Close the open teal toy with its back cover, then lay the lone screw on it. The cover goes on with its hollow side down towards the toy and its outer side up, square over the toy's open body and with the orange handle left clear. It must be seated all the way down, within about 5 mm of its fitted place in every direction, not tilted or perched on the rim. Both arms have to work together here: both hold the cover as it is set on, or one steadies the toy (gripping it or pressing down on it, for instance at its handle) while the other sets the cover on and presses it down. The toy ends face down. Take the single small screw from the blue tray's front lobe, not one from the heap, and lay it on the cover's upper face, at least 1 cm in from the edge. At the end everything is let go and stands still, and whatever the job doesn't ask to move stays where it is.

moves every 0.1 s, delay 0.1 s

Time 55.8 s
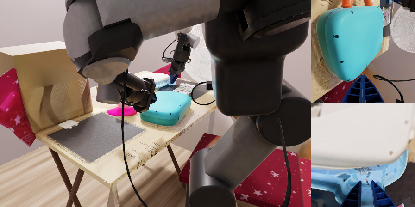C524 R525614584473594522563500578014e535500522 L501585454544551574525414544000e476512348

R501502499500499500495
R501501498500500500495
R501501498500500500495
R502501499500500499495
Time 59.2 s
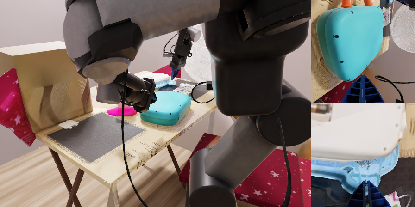C524 R526606583474594521562500578003e535490523 L501585454544551574525414544000e476512348

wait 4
R500500499e500499500
R500499497500499499500e500497500
R500498494499498499500e499495500
R499497492498496499500e500494500
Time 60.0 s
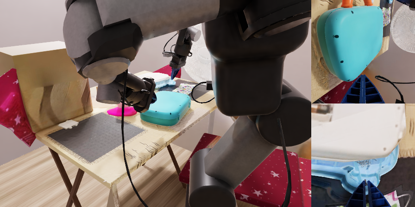C524 R526605582474594520562500579003e535489523 L501585454544551574525414544000e476512348

R501497489497495497500e500492500
R500496486497495497500e500489500
R500494483496494498500e500487500
R501493480495492497500e501486500
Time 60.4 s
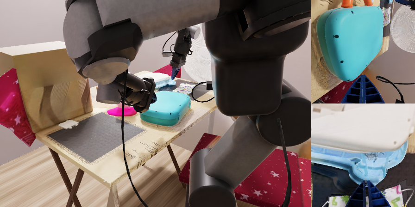C524 R527604577477596514556501583003e535486523 L501585454544551574525414544000e476512348

R502493479495491497500e502485500
R501493477495491497500e502484500
R503493473494490497500e503483500
R501492471494488497500e505483500
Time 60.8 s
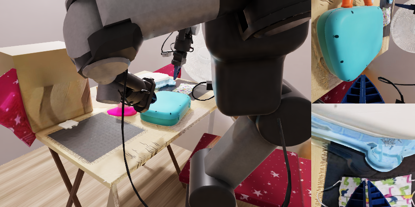C524 R529601568481598504544505590003e536480523 L501585454544551574525414544000e476512348

R503492469494487497500e507482500
R501492468493487499500e508483500
R503492466493486499500e509485500
R503492465493484499500e510485499
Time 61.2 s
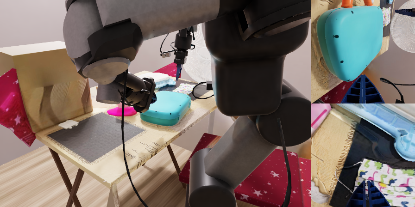C524 R532598555486599491525512596003e539473523 L501585454544551574525414544000e476512348

R502493464493483499500e511486500
R501493463493482500500e513488500
R499494463493481501500e514489500
R498495464494481502500e514492500
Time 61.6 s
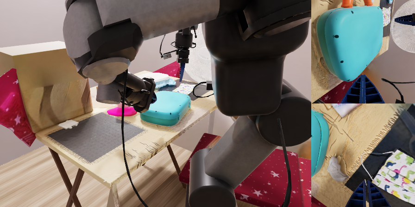C524 R535595541493597479500521598003e543468523 L501585454544551574525414544000e476512348

R497496465494480503500e514493500
R496496466494479504500e514495501
R494497467495478505500e514497501
R492498468496478506500e514498501
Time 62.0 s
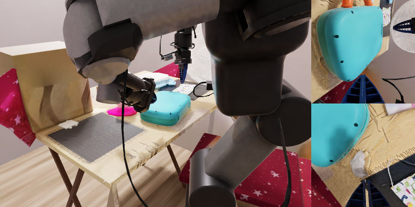C524 R535594527498595470469528591003e549465523 L501585454544551574525414544000e476512348

R489498470496478507500e513500501
R487499472497478508500e513502501
R485499473498478508500e512503502
R483499474499479509500e510504502
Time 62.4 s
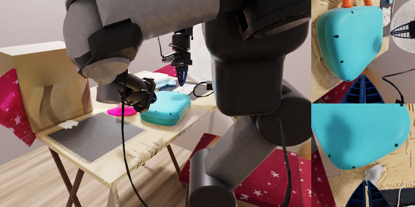C524 R532593516501594466439527574003e554466524 L501585454544551574525414544000e476512348

R481499476499480509500e509505502
R480499478499481509500e508507502
R478498479500482510500e506506502
R479498481500483510500e504505501
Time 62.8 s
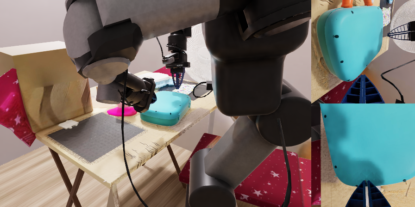C524 R526593508500594466417519553003e558468525 L501585454544551574525414544000e476512348

R480497482500484509500e504506501
R481497484501486508500e503506501
R482497485501488508500e502505501
R484497487500490507500e502505501
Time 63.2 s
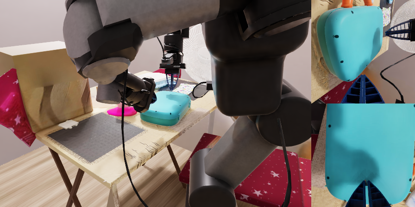C524 R519593502496594467406507534003e560470525 L501585454544551574525414544000e476512348

R487497490500492506500e501504501
R490498493501494504500e501503501
R494499495500496502500e500502500
R496499496e500501500
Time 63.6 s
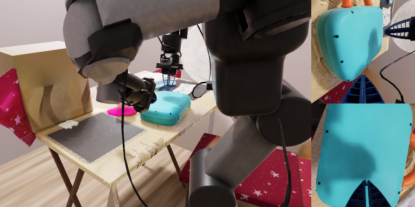C524 R514592499493594468403501524004e560472525 L501585454544551574525414544000e476512348

R498499499
hold
hold
hold
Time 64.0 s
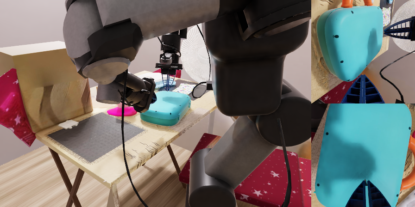C524 R514592498493594467403500523004e560472526 L501585454544551574525414544000e476512348

hold
R500502500
R500505500
R500506501
R499505501
R499504501
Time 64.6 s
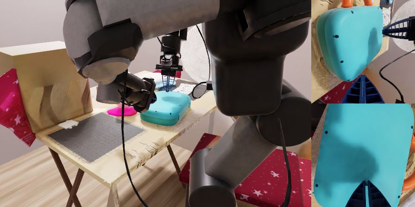C524 R514594498493594467403500522004e561475526 L501585454544551574525414544000e476512348

R499504501
R499504501
R499502500
R499502500
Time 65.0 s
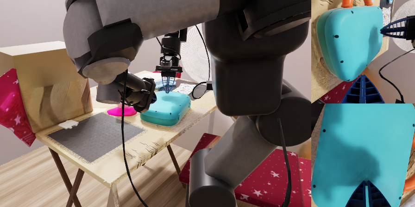C524 R514595499493594467403500522004e562477526 L501585454544551574525414544000e476512348

R500503501
R500503501
R500503500
R499504500
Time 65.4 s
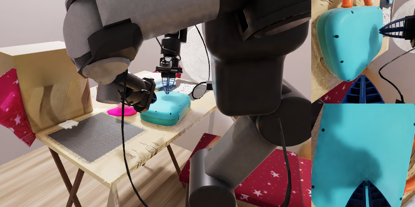C524 R514596499493594467403500523004e563478526 L501585454544551574525414544000e476512348

R499504500
R499503500
R500503500
R500503501
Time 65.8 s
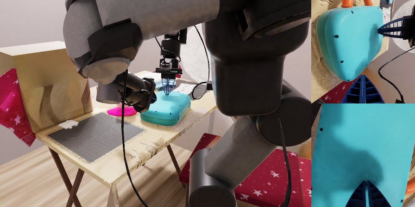C524 R514598499493594467403500522004e563481526 L501585454544551574525414544000e476512348

R500502501
hold
R499500500501500501514
R499500500501500501510
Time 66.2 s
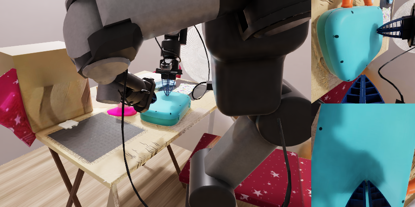C524 R514598499492594467403500523006e564481526 L501585454544551574525414544000e476512348

R501500499500499500505
hold
hold
hold
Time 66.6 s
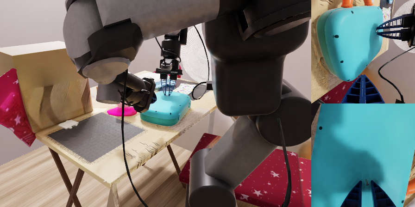C524 R514598499492594468402500522014e564481526 L501585454544551574525414544000e476512348

hold
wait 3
R500494500
R500488500
R501489501
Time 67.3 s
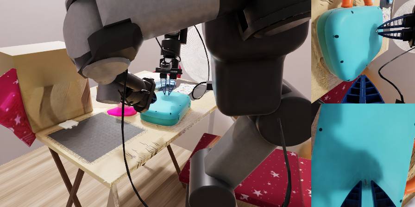C524 R513596498492594467403499522014e563479526 L501585454544551574525414544000e476512348

R502489501
R502487500
R502486501
R502488502
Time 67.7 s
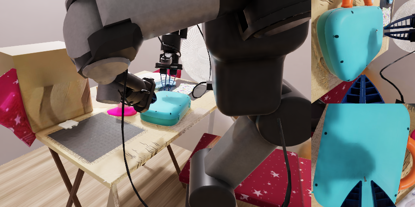C524 R513591498491594467403499522014e559470525 L501585454544551574525414544000e476512348

R502488502
R502488501
R502487501
R500486501
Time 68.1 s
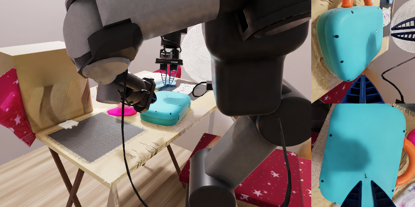C524 R514587498492594467403499522014e554462523 L501585454544551574525414544000e476512348

R500492501
R499498501
hold
hold
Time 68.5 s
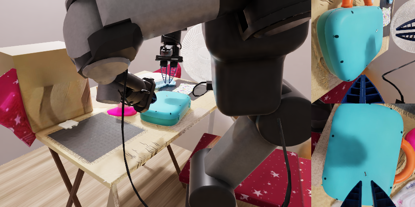C524 R514583499492594468402499522014e552457521 L501585454544551574525414544000e476512348

hold
hold
hold
hold
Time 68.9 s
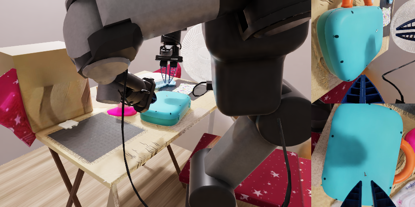C524 R513583499492594468402499522014e552457521 L501585454544551574525414544000e476512348

hold
hold
hold
hold
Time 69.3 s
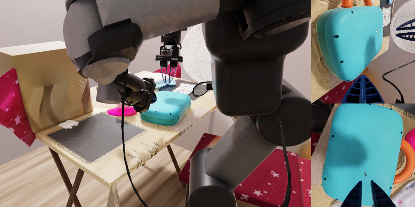C524 R514583499492594468402499522014e552457521 L501585454544551574525414544000e476512348

hold
hold
hold
hold
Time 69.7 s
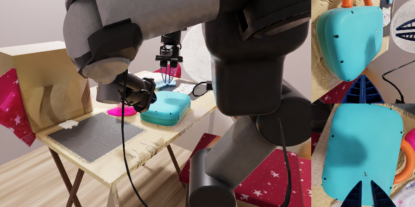C524 R514583499492594468402499522014e552457521 L501585454544551574525414544000e476512348

done
